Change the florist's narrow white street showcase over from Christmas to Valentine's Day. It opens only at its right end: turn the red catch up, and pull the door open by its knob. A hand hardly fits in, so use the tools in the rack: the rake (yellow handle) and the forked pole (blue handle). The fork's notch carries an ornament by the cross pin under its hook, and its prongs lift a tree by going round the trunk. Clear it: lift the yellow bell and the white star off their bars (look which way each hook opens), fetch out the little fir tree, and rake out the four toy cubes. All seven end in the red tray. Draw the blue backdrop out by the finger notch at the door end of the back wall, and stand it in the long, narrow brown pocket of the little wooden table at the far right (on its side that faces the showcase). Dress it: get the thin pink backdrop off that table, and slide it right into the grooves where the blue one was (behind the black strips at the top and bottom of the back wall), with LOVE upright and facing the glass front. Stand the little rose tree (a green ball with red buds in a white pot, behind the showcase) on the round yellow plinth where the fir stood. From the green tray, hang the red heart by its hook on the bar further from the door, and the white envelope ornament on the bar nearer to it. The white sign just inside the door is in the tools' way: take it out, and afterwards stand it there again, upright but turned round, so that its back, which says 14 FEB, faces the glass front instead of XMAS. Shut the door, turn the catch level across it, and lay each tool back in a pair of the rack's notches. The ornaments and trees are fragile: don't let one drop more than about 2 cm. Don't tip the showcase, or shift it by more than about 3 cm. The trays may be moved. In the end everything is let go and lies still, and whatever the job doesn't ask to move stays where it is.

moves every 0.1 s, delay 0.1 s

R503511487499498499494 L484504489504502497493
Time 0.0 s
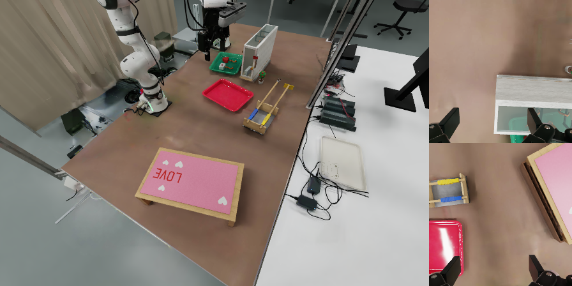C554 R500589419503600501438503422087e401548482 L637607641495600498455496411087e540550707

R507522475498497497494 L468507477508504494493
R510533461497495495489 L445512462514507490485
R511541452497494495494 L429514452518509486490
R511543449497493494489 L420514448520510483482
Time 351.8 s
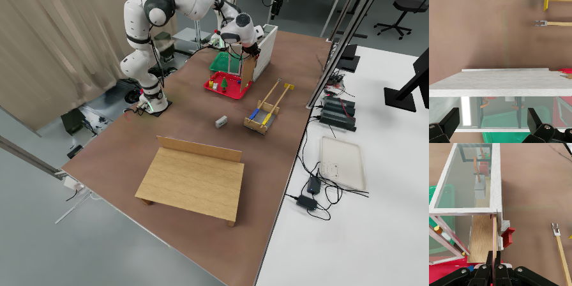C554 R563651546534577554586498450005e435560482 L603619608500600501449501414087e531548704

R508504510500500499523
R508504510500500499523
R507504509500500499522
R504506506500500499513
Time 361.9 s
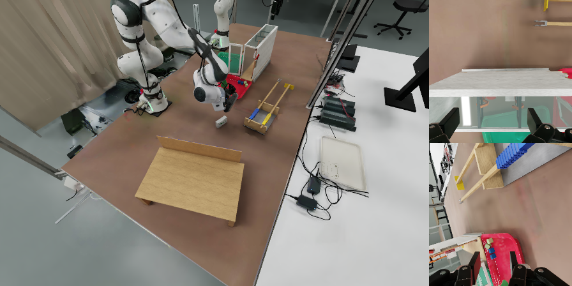C554 R524680470553555564444580478046e418556465 L603619608500600501449501414087e531548704

R438513444527535532500
R441517448527535532500
R443521452527535532500
R448527457527535532500
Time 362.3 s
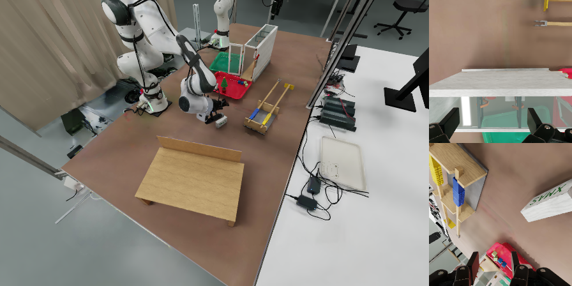C554 R510686450557559558420557520045e414555462 L603619608500600501449501414087e531548704

R453533461528535532500
R462539470526531528500
R470543476523527525500
R480541483518521520500
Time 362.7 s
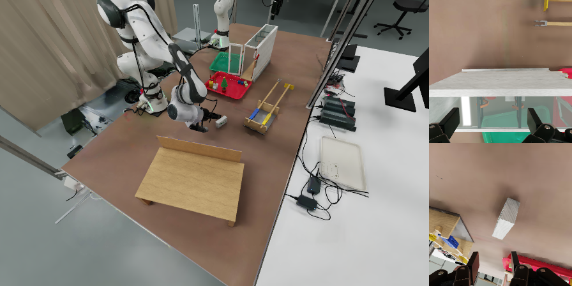C554 R499694439557562554421523557045e413557457 L603619608500600501449501414087e531548704

R486536488514517516500
R491528493510513511500
R492522495508510508500
R493516497506507506500
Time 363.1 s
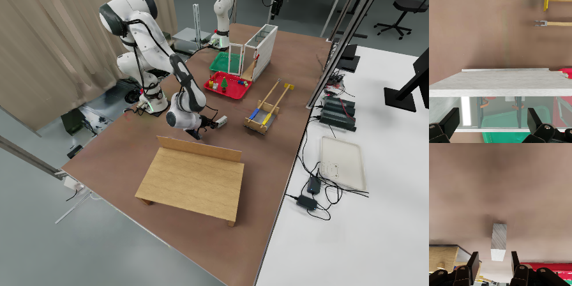C554 R497702436555564553428506569045e416561451 L603619608500600501449501414087e531548704

R493513498505505505500
R493510500503504503500
R493508501502503502500
R493507502
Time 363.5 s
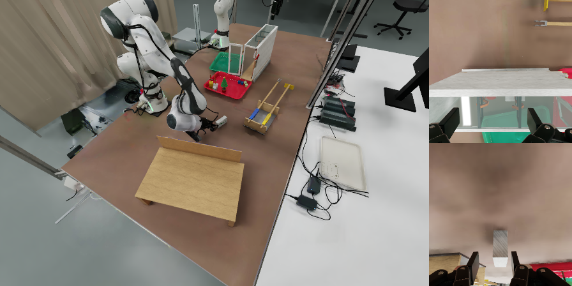C554 R498704435555564553430502571045e416562449 L603619608500600501449501414087e531548704

R493505502
R493505502
R493505502
R493505502
R494503502
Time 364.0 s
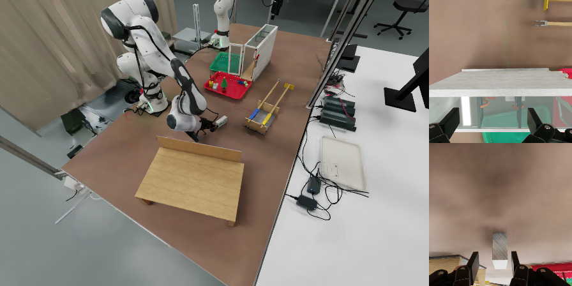C554 R497705435555564553430500572045e416563449 L603619608500600501449501414087e531548704

R495501502
R498499501
R500498501
R502497501
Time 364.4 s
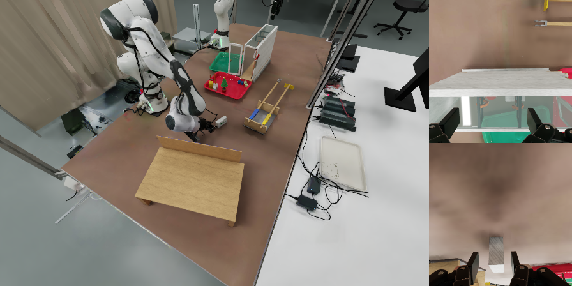C554 R495706435555564553431499573045e416563448 L603619608500600501449501414087e531548704

R502497501
R502497501
R501498500
hold
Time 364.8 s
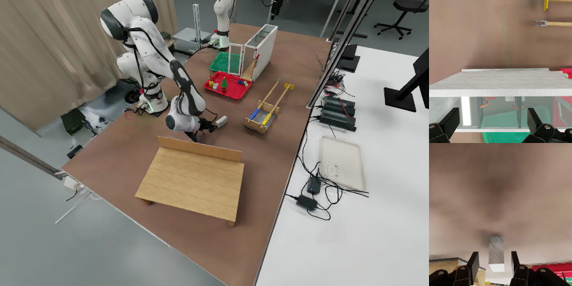C554 R496706435555564553431499573045e416563448 L603619608500600501449501414087e531548704

hold
hold
R505505505 L486504496500509500485
R510511510 L471507491500518500485
